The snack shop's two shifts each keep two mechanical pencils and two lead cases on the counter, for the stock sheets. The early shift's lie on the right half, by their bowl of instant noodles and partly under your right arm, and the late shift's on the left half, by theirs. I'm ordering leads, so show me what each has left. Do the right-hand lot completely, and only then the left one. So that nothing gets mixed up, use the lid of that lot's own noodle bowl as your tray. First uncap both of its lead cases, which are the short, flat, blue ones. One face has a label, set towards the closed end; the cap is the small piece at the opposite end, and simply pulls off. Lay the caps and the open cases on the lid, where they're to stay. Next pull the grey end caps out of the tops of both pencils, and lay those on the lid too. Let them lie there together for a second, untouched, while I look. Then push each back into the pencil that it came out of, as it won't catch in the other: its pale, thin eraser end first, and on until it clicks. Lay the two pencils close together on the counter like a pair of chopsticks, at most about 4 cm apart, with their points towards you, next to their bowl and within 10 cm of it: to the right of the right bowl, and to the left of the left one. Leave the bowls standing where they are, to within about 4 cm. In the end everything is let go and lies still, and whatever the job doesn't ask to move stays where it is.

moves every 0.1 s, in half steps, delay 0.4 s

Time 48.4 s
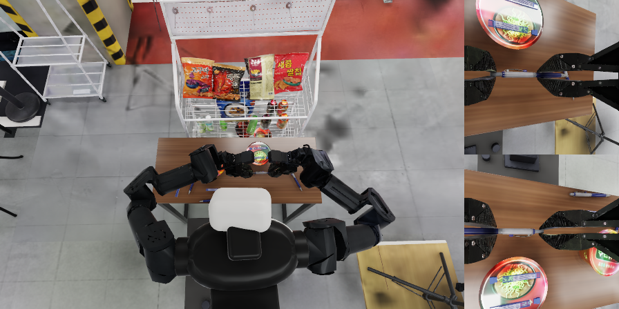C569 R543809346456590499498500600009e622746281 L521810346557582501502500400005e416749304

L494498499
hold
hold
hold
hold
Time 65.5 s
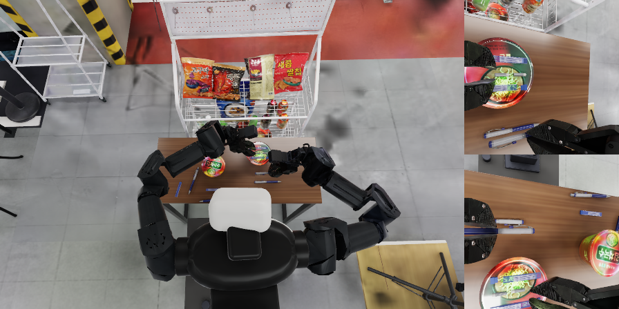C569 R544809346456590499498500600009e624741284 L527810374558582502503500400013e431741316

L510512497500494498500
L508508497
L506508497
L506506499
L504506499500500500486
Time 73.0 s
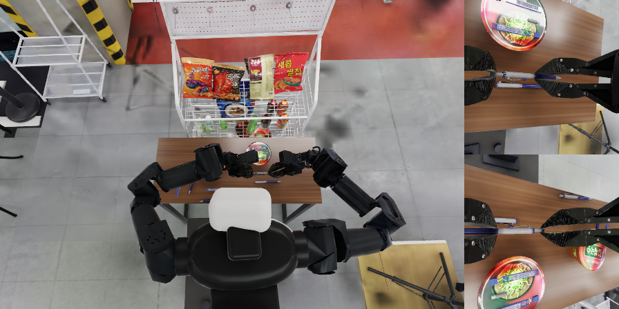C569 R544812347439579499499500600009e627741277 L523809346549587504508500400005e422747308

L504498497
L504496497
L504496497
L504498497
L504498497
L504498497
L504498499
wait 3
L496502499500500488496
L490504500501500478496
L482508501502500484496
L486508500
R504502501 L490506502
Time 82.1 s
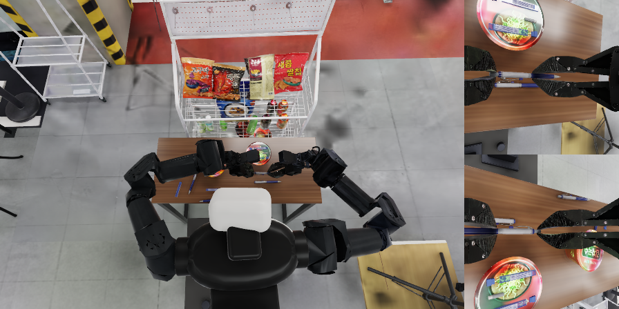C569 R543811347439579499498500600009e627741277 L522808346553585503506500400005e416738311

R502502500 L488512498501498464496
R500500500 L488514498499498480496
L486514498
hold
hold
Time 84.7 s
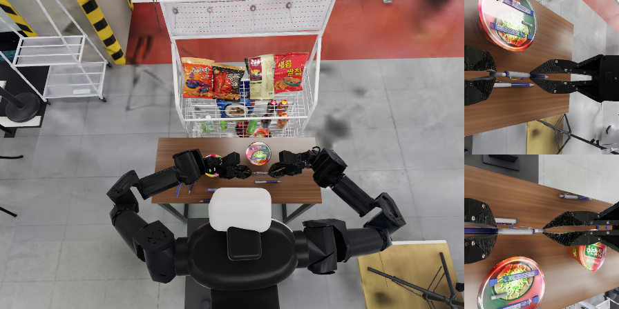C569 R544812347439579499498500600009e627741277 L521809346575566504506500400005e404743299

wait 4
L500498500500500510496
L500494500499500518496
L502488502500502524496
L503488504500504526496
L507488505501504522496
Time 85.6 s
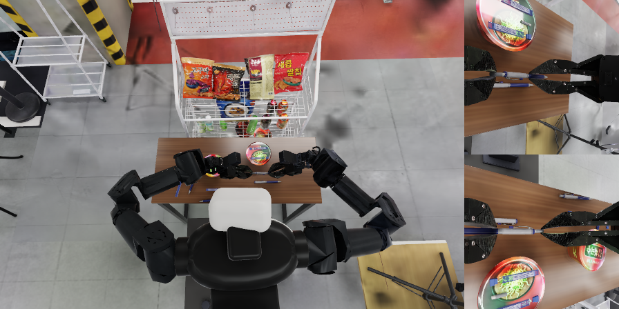C569 R544812347439579499498500600009e627741277 L522810346574568504506499400005e406743301

L507488505501504518496
L504492501500502512496
L504494499501500506496
L504496497
L503496495500500502496
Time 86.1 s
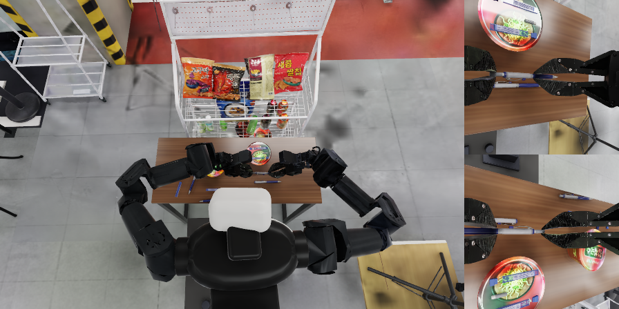C569 R544812347439579499498500600009e627741277 L522809346558581502504500400005e413739309

L506496499499500508496
L509494503500502512496
L509494503501502506496
L506494501
hold
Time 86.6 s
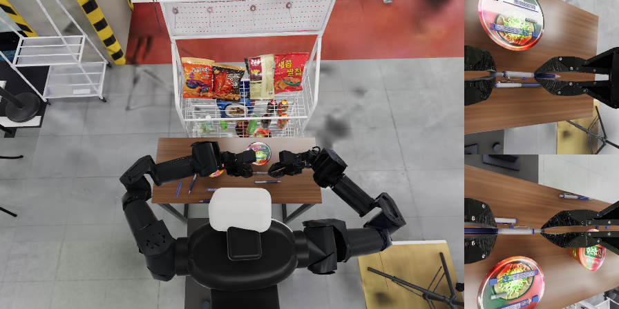C569 R544812347439579499498500600009e627741277 L523809346552585502504500400005e417738312

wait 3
L504500499499500504496
L504502499500498510496
L506500501500498512496
L506500501500500512496
L506500501499500508496
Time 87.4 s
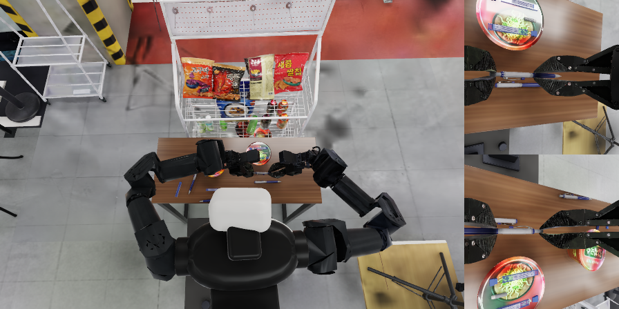C569 R544812347439579499498500600009e627741277 L524808346549587502504500400005e422737315

L506500501
Le503488508
Le501488506
hold
hold
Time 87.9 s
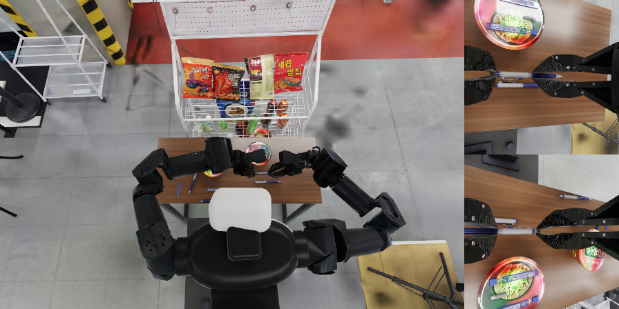C569 R544812347439579499498500600009e627741277 L525808346543590502504500400005e427736318

hold
L502500500500500500514
L502500500500500500513
L502500500500500500511
L498502500500500500505
hold
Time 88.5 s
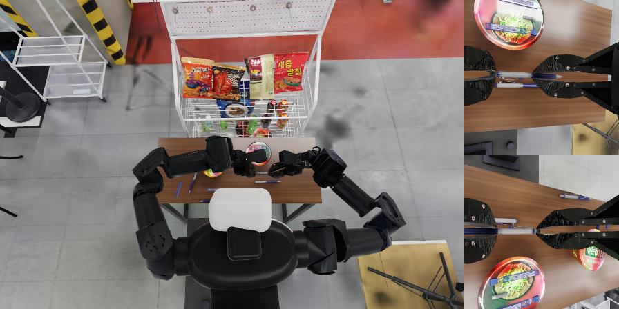C569 R544812347439579499498500600009e627741277 L525808346543590502505500400006e427735318

hold
L496502501
hold
L490496500
L484490498
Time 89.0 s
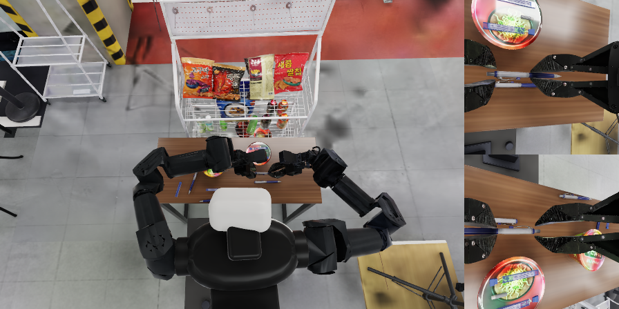C569 R544812347439579499498500600009e627741277 L525808346543590502504500400016e427734318

L480486499
L480484499
L488490500
L496496501e495488505
Le499490504
hold
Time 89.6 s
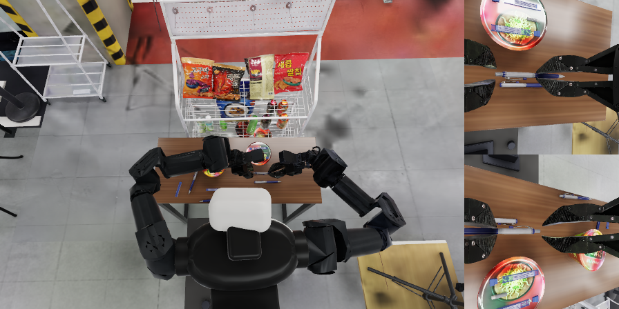C569 R544812347439579499498500600009e627741277 L522806346543590502504500400016e424733318

hold
hold
R509500503500506500493 L504502514500500498500
R515498506502510498493 L508502527499502496500
R525494518499532494493 L525506559500506490500
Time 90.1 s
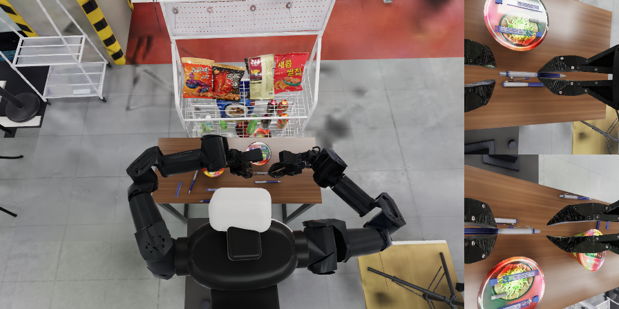C569 R544812347439579499498500600009e627740276 L521806346543590502504500400016e423731318

R527488528499552494493 L541510583502508484500
R525482533499564492493 L543516599502506484500
R522480535497570490493 L546518600500506484500
R514476536495572493493 L538512577500506488500
R514474538495572495493 L525510557499504492500
R515482544497572496493 L512506526
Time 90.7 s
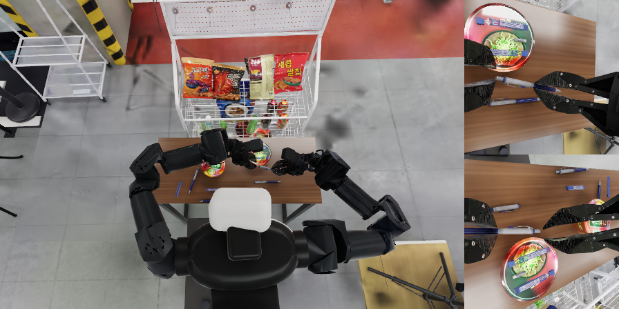C569 R550810354449583523540500591009e624745274 L530807364555584499498500400016e428730321

R515488548497572496493 L503502510
R537530555493586493493e430546535
R537560557487602496493e418558519
R539586555485608496493e416560507
R543612546479612497493e411560499
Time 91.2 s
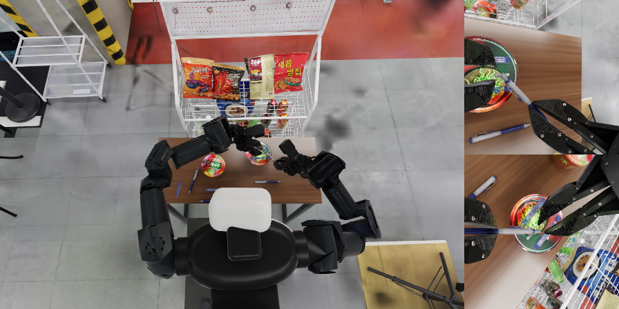C569 R553808361468586540578500563009e611760275 L535809374559581497496500400016e436731322

R538612521477586497493e428546495
R524598496480552499493e454530493
R502552490492516501493
R500518498
R495510497498500500514
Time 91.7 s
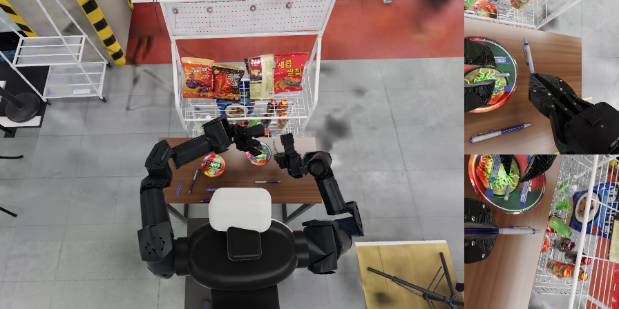C569 R559824372498589546600499505009e601767277 L535809374559581497496500400016e436731322

R495506497498498500510
R498502498500498500507
hold
hold
hold
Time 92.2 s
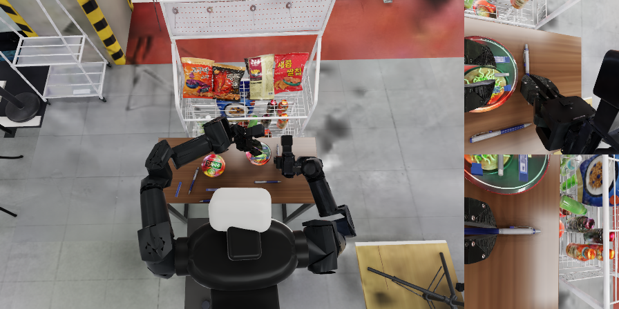C569 R560829371500590544600500501015e597770276 L535809374559581497496500400016e436731322

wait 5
R500490500
R500480500
R500478498500492500507
R497480496502484502507
R491484479502460500505
R486486462502438500500
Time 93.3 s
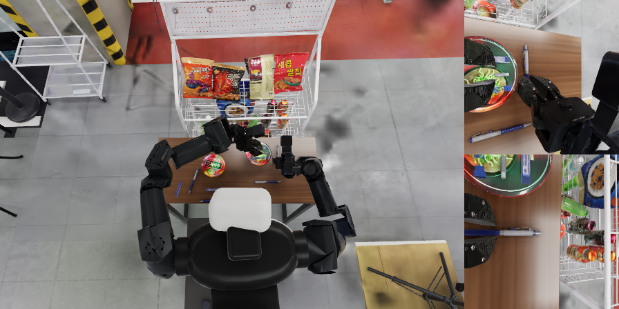C569 R559828370500590544600500502016e599769277 L535809374559581497496500400016e436731322

R485488454500426498500e604410517
R485486452502424498500e605392523
R484488450502422498500
R475492441500420498500
R477492443502420498500
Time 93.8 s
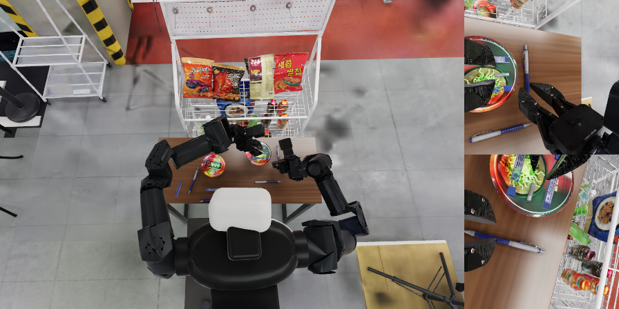C569 R556825363480590539591502542022e610759278 L535809374559581497496500400016e436731322

R477492443500420498500
R479494442500422498500
R480492446500424500500
R485496458500444500500
R492498475500462500500
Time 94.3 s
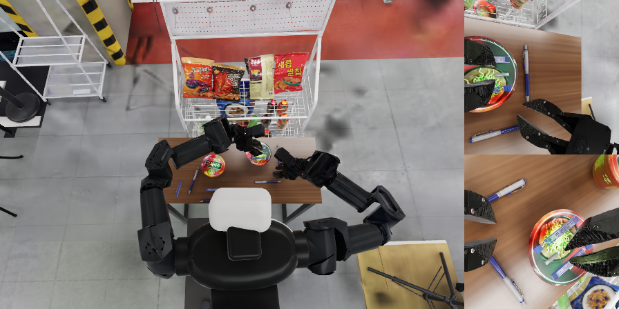C569 R552823350460590518541500591022e627737282 L535809374559581497496500400016e436731322

R497498490500482500500
hold
R499498504
R499498504
R499498504
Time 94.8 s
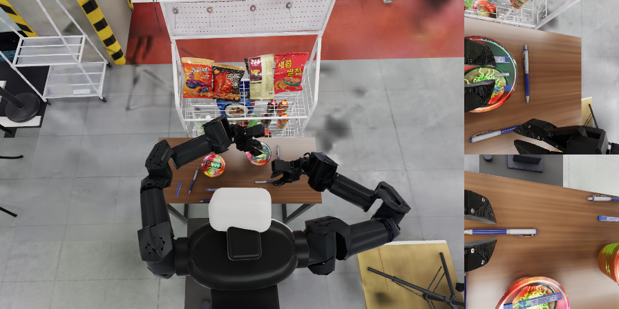C569 R548822340456590498497500600022e629731283 L535809374559581497496500400016e436731322

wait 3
R492510499 L504508499
R486520498 L508514499
R487518496 L506514499
R491518495 L504514499
R491518497 L504514501
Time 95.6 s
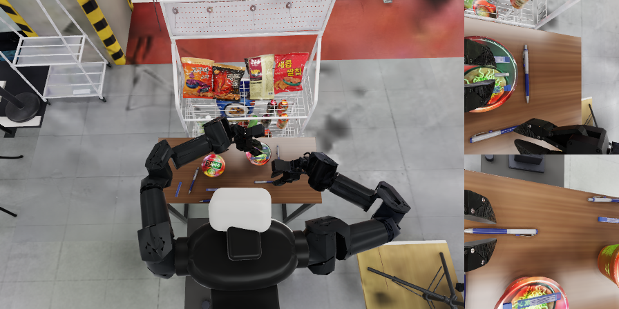C569 R548822341456590499498500600022e629732284 L535809374559581497496500400016e437731322

R489518496 L506514499
R491516495 L504514499
R493516495 L502512502
R495514495 L502510500
R495514497 L502510500
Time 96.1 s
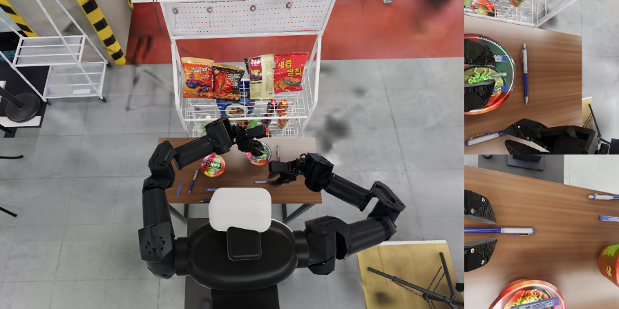C569 R545826341456590499498500600022e627735285 L537812374559581497495499400016e439732322

R495514497 L502512500
R497510496500498500478 L500510500502498500484
R497504496500498500478 L500506500502498500484
R497502496498500500484 L498504498500500500489
R497502496498500500493 L496504501
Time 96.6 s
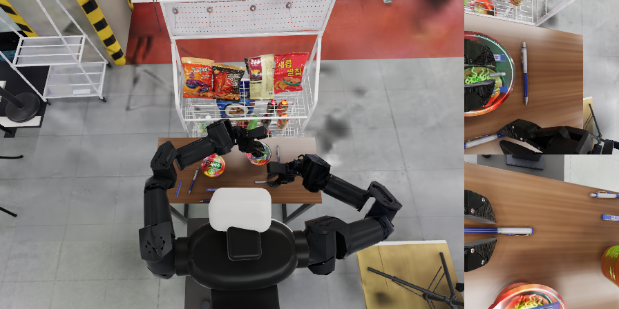C569 R544829341456590499498500600019e626737286 L538814374559581497495500400014e440733322

R499502496498500500493 L496504501
R499502496500500500493 L496504501
L498504500
L498504500
hold
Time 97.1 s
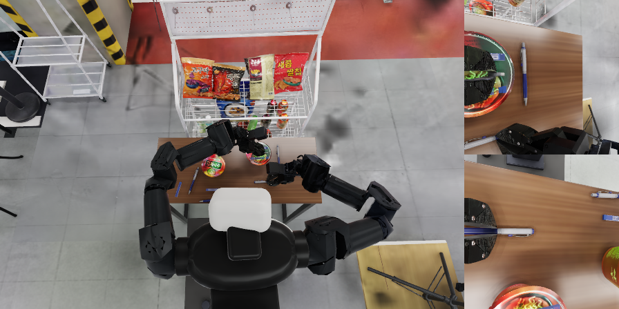C569 R544829341456590499497500600008e626737285 L538814374559580498495500400005e440733322

hold
R500490500 L498496500
R500476502498500502493 L498490500
R499442518500500514493 L498480500
R500414538502500526493 L500472500
R505422544504502526493 L495472491499498496496
R506442540503502522493 L487478480501498494496
R503472520502502512493 L462486449500498486496
R506490511 L449486419499498480496
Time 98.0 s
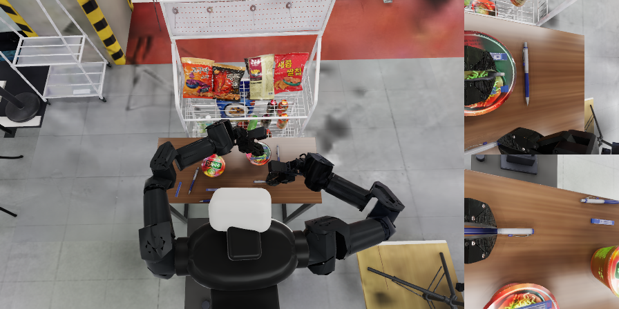C569 R542820342447585497497501600008e627734284 L537813373558581497496500400005e436733321

R502496502 L435490405499496478496
R500496502 L440486398498496474496
R501496504 L453492414499496478496
R499496504 L467498432500498484496
R499496504 L498494460500500490496e475518465
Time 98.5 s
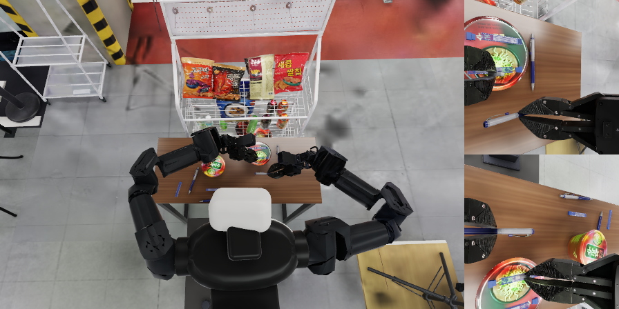C569 R543813346439580499498500600009e630730283 L526810360567574500499501400005e419736313

L510496484e498516486
L516490498
L510490500
L504492501
L504492501
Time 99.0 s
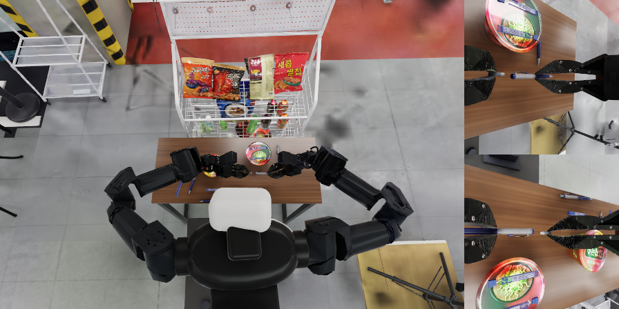C569 R543813346439580499498500600009e630730283 L519810346575566501502500400005e402739300

L504492501
L504494501
L502494502
L502496502
L502496502
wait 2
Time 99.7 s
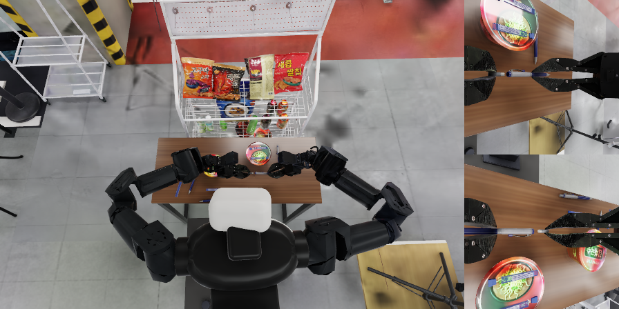C569 R543812347439580499498500600009e630730283 L520809346576565501502500400005e403740300

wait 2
L504502497
L507504495
L507504495
L505506495
L506506497
L506508497
L504508497
L504508497
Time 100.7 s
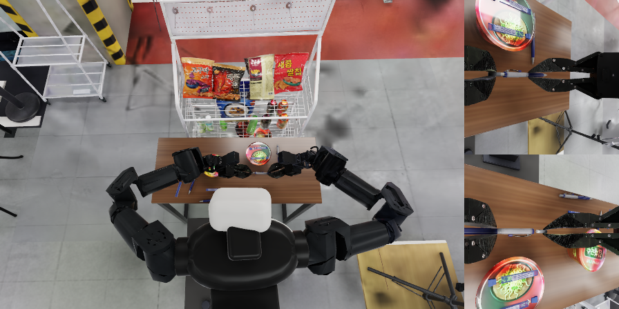C569 R543812347439580499498500600009e630730283 L521809346576565502502501400005e404740301

L504508497
L503508495
L504506497
L504504497
L503504495
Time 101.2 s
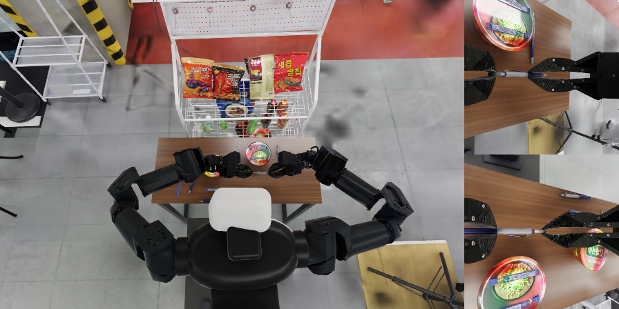C569 R544813347440580499499500600008e630730283 L522810347576565502502500400005e404741301

L503504495
L503504495
L503502495
L503500495
hold
hold
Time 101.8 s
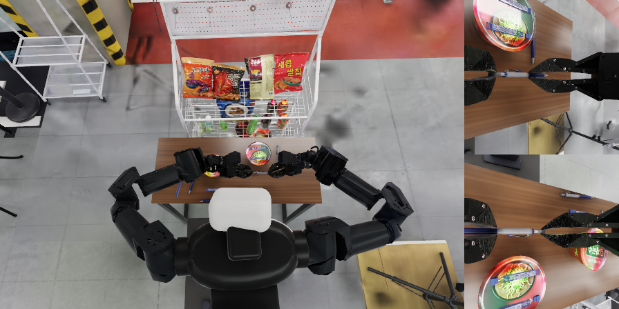C569 R544813347440580500499500600008e630730283 L522810347576566502502500400005e405741302

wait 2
L502498502499502508496
L501498504500502516496
L501492506501502522496
L501490506500500524496
L503490506499500522496
L503490506501500518496
